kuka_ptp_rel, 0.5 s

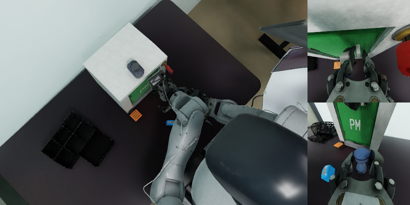R joints -107 -62 70 -101 -75 0 -20, 380 -143 99, 91 42 -5, 42 -91 0, 44. L joints 56 -101 -32 -88 101 55 -63, 477 -98 210, 86 -4 -50, -5 -100 -1, 16. Camera 253 126 1334, 14 -13 -98, -70 -71 0

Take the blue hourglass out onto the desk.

R: PTP_REL {A1 0.27, A2 -0.20, A3 -0.19, A4 0.79, A5 -0.11, A6 -0.11, A7 -0.57}
R: GRIP(36.7)
L: PTP_REL {A1 1.20, A2 0.76, A3 1.28, A4 -2.42, A5 2.55, A6 0.82, A7 -2.42}
L: GRIP(29.4)
